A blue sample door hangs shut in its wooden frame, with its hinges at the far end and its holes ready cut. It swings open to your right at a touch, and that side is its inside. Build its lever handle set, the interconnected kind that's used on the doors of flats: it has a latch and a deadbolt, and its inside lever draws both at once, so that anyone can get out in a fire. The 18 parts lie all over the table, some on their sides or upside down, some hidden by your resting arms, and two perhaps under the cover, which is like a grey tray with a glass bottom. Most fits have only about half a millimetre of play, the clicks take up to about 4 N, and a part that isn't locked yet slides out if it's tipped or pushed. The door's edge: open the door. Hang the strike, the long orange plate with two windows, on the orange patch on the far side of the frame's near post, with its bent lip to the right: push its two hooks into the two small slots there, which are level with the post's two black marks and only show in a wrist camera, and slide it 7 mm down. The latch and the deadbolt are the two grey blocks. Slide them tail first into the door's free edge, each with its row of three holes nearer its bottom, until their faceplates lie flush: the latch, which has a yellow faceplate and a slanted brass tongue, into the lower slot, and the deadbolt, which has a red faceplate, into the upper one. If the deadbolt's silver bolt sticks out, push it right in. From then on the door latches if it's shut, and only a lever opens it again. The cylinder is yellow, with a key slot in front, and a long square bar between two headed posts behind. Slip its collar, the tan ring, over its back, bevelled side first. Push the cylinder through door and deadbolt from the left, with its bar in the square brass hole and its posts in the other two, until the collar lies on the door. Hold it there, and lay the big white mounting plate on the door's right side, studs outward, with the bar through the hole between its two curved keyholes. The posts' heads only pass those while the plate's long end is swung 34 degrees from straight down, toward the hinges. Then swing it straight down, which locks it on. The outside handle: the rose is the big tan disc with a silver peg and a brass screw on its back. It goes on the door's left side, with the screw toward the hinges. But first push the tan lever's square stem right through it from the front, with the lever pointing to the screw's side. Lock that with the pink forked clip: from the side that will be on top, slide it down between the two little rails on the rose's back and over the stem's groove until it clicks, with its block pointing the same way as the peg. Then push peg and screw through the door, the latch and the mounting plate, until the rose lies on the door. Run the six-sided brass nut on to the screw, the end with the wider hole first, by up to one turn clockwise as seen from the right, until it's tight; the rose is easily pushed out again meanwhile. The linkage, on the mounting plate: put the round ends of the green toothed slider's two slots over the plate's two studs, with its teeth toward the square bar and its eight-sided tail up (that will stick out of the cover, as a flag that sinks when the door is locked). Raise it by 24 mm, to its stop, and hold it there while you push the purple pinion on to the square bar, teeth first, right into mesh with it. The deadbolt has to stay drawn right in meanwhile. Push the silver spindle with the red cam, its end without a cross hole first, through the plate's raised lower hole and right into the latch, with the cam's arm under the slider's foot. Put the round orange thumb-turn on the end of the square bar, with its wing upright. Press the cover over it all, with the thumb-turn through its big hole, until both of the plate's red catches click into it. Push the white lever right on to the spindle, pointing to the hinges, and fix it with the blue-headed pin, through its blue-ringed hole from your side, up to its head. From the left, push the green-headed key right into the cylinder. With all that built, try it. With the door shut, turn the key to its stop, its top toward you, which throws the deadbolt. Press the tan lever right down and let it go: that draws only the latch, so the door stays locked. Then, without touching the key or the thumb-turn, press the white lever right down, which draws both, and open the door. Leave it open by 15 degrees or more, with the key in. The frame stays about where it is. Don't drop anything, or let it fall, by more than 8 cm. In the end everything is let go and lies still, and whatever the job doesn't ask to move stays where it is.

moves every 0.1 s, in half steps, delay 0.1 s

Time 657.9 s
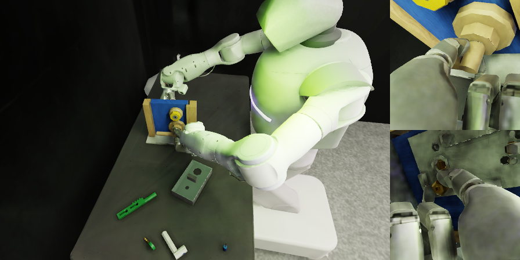C546 R474688450551532420546411494013e542625503 L476687427467512594515599493016e540616334

R496502501
R496502501
R496502501
R496502501
R496502501
R496502501
R496502501
R496502501
R496502501
R496502501
R496502501
R496502501502502501526
R496502501502502501526
R496502501499502502520
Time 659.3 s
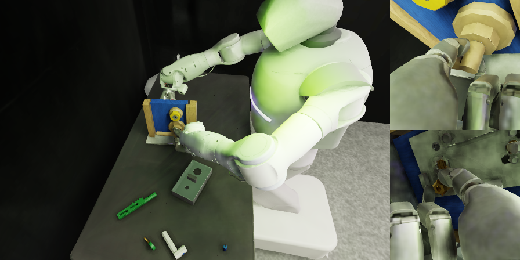C546 R474688451551533420545411492023e542625503 L476687427467512594515599493016e540616334

hold
hold
hold
hold
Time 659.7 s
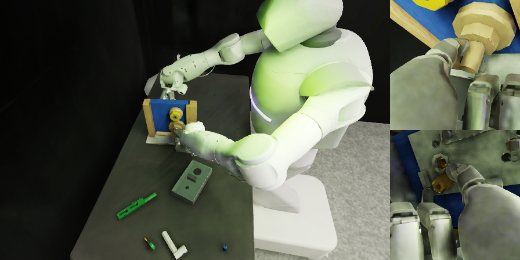C546 R473688451550533420546411493035e542625503 L476687427467512594515599493016e540616334

R500500500501500504500
R500498500501500511500
R499498504501500519500
R499498504502498523500
R499498504502498525500
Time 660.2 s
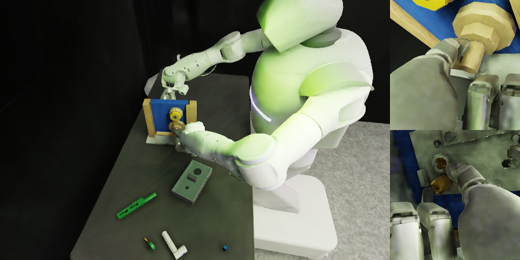C546 R473688450547538420555417492035e544625508 L476687427467512594515599493016e540616334

R499496504501500527500
R498498506501500527500
R499500504501500527500
R499500502501500527500
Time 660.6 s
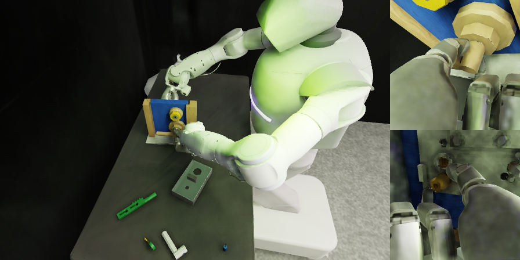C546 R473687451539548421571430492035e548624516 L476687427467512594515599493016e540616334

R499500502502500525500
R499500502501500519500
R499500502500500515500
R499500502500500506500
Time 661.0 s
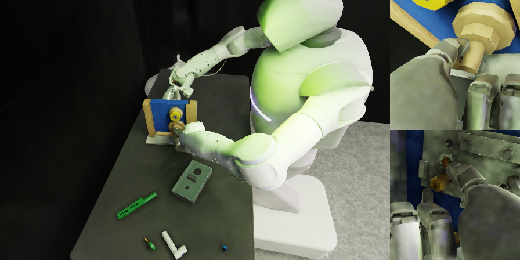C546 R473687451531554422580441492035e551624520 L476687427467512594515599493016e540616334

hold
hold
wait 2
R499500498499502502500
R499500496501502504500
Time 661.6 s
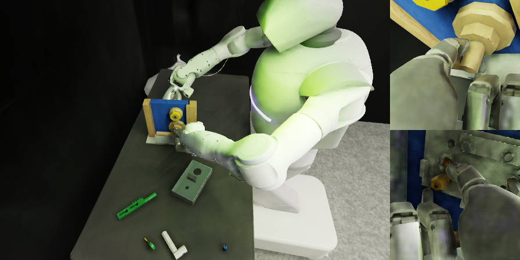C546 R473687451530555422582444492035e551624521 L476687427467512594515599493016e540616334

R499502498501500504464
R500502500499500502464
R500500500500500500487
R500500500500500500487
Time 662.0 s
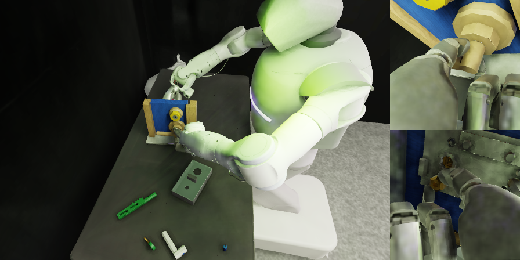C546 R473687451528555422583445491016e551624521 L476687427467512594515599493016e540616334

R500500500500500500487
hold
R500500500500500494490
R500500500499500489490
R500500500499500487490
R500502500500500485490
R502502499500500485490
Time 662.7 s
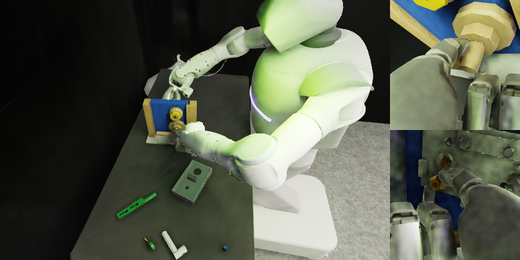C546 R473687451532553421579439492016e550624519 L476687427467512594515599493016e540616334

R501500498500500485490
R500500500500500484490
R500500500500500485490
R501502498498500485490
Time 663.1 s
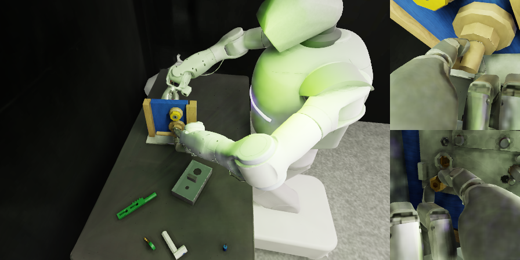C546 R473687451538549421572431492016e548624517 L476687427467512594515599493016e540616334

R501502498498502485490
R500500500500502485490
R500500500499500487490
R501502498500500494490
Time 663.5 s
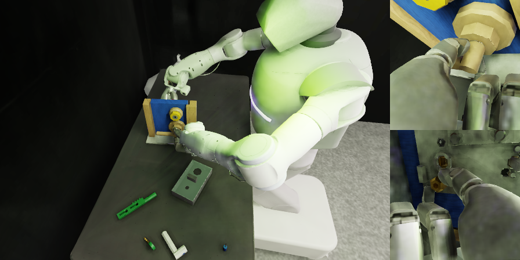C546 R473687451543543421564423492016e546624513 L476687427467512594515599493016e540616334

R501502498
R498500499
hold
R500500500500500500520 L500500500499500502523
R500502500500500500520 L500500500499500502523
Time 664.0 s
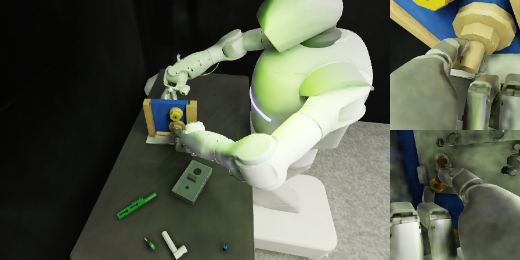C546 R473687451544542421562422492016e546624512 L476687427467512594515599493016e540616334

R498502499500500500516 L500500500500500500518
R500500500
hold
hold
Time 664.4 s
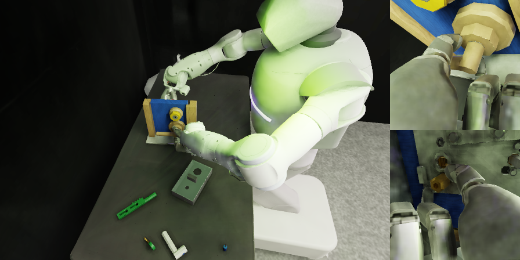C546 R473687450544542421562422493032e545624512 L476687427467512594514599493033e540616334

hold
R497498505 L502498492
R493494511 L504498486
R493492513 L504498485
R495494511 L504498486
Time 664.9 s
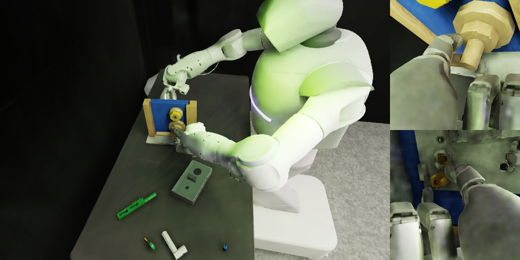C546 R472687452544542421562422492032e545624512 L476687426467512594515599493033e541615333

R496494509 L503498488
R494494509 L503498490
R496496507 L502500492
R497496505 L502500492
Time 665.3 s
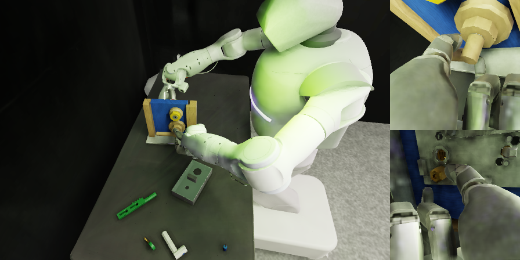C546 R471686454544542421562422492032e545623512 L477686423467512594515599493033e542615331

R497496505 L502498492
R497496505 L502498492
R497498505 L502500492
R497498505 L502500492
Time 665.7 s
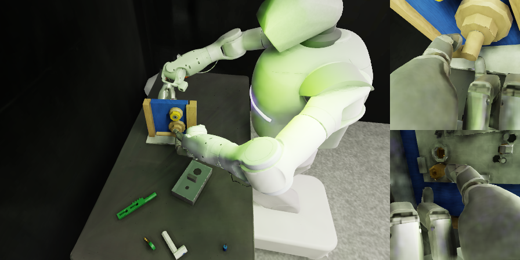C546 R470685455544542421562422492032e544623511 L478686422467512594515599493033e543614330

R498496506e495488503 L502498494
R498496506e495486503 L502498494
R494496507 L502500492
R497496505 L502500492
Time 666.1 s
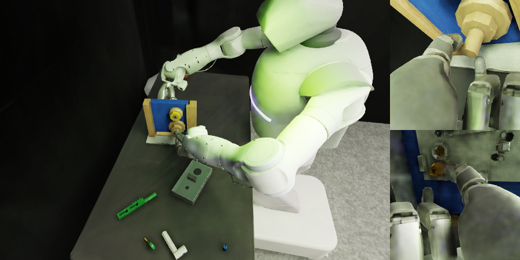C546 R470684457544543421562422492032e544621511 L478686421467512594515599493033e543614329

R497496503 L502498494
R497496505 L502498494
R497496503 L502498492
L502500494
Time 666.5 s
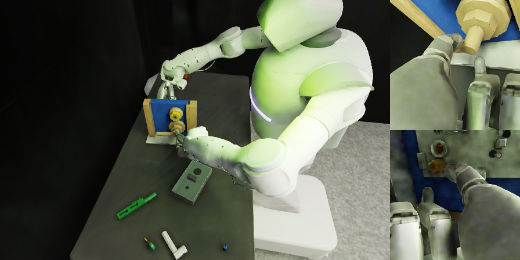C546 R469683458544542421562422492032e543621511 L478686419467512594515599493033e544613328

hold
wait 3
R495496511 L503498488
R490490522 L508496479502498501500
R489488524502502501500 L509496475
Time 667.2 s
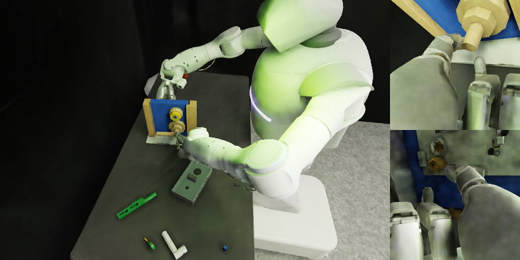C546 R468683460544542421562422492032e543620511 L479686417467511594514599493033e545613327

R493492517 L506498479
R496498522503502503500 L501496488501496496500
R499502527507502504500 L498494493504494493500
R500504531509502504500 L497496495506494493500
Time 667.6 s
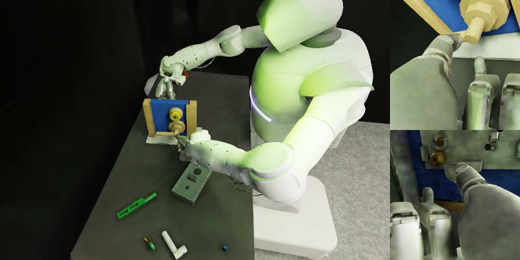C546 R467682464542545421563423490032e543619512 L480685414465511593516599495033e547612324

R501504529509502506500 L497496495505494495500
R501502529507504506500 L498496493505494495500
R501502529507504504500 L498496493505494495500
R500504523507502504500e503484513 L499498496503496495500
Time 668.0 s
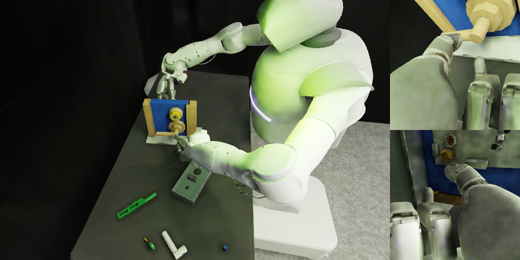C546 R467682470539551423566426484032e545617517 L479684413462508592520598499033e548612323

R500504523507502504500e501484513 L499496498503496495500
R499500527507502504500 L497496495505494495500
R500504531507504504500 L497496495505494495500
R501504529507504504500 L497496495505494495500
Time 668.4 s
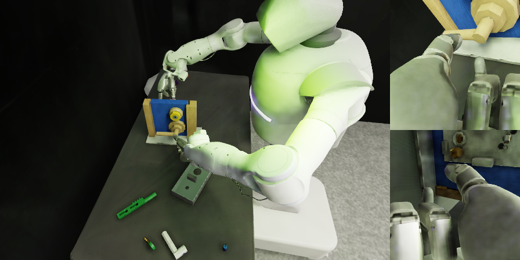C546 R467683475536556426568429480032e547615520 L479683412459507591524597504033e549613323

R501504529509502504500 L497496495506494493500
R501504529509502506500 L497496495506494493500
R501504529509504506500 L497496495505494495500
R500502525507502504500 L497498495503496495500
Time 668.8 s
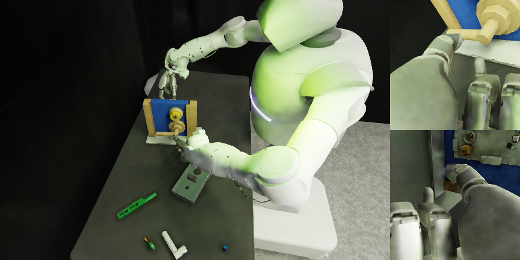C546 R468684480533561428570433475032e549614523 L479682411455505589527596508033e549613322

R500502525505502503500 L497496495503496495500
R501504527507502504500 L497496495505494495500
R500504531509504504500 L497496495505494495500
R501502529509504504500 L497496495505494495500
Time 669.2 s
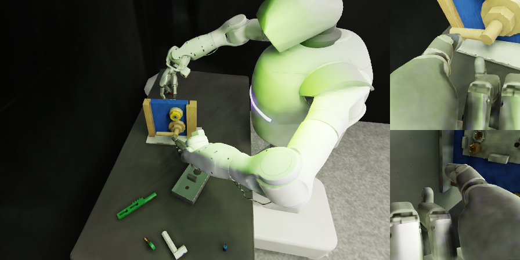C546 R468684486530567432571437470032e551612526 L478681410452503588530594513033e550613321

R502504530507502504500 L497496495506494493500
R501504529507502504500 L499496496504494493500
R501504529509504506500 L497496495503494495500
R500502525507502504500 L497498495503494495500
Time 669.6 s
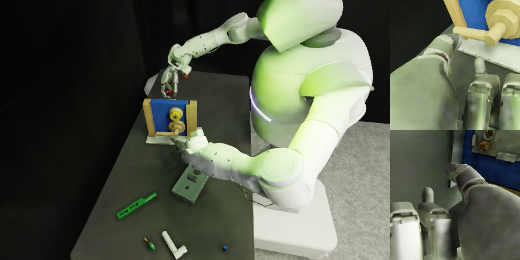C546 R468685492527571435572440466032e552611529 L477681409449503586533593517033e551613321

R502504525507502504500 L497498495505494495500
R502504525507502504500 L498498493505494495500
R500504531507504504500 L498496493505494495500
R501502529509504506500 L497496495505494495500
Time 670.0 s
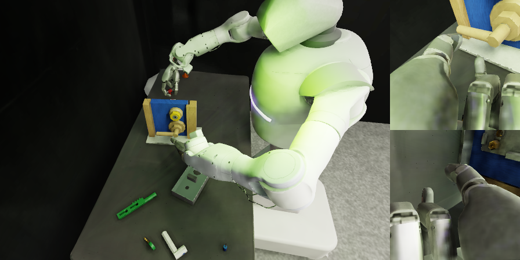C546 R468686498523576439574445461032e555610531 L477680408445501584536591522033e552613320

R501504529509502506500 L497498495504494493500
R501504529507502504500 L497498495504494493500
R501504529507504504500 L497496495505494495500
R502502525507504504500 L499498496505494495500
